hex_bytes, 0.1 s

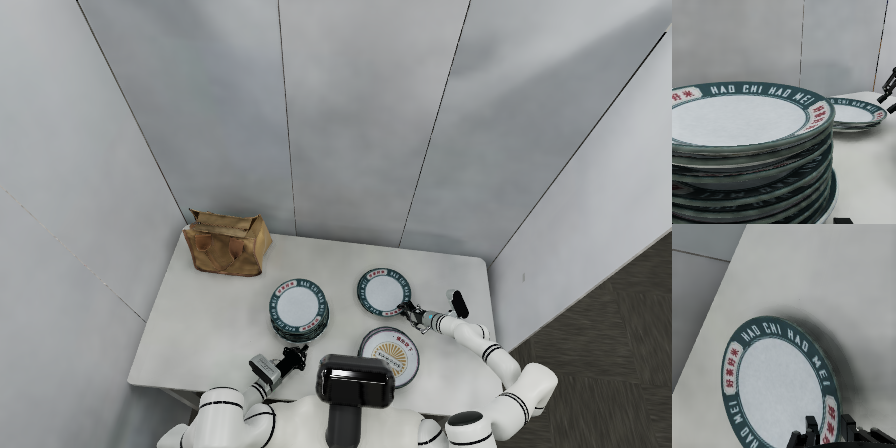R 250 1326 511, -43 75 50, 45 66 -60, 25. L -79 1352 388, 61 35 71, 76 0 -65, 0. Camera 1387, 1 84 54, 100 -2 0

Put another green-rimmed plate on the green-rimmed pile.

8038197F17E97FB7F394C800800800800800800FFF
